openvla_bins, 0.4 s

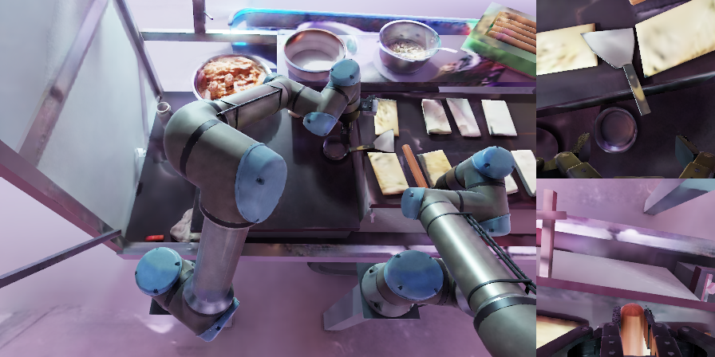R 508 62 998, -1 32 95, -99 13 -5, 24. L 273 -164 1072, 26 34 90, -19 94 -29, 87. Camera 1289, -1 -49 -87

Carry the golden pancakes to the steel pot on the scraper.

128 128 128 128 128 128 0 143 132 155 162 199 166 254
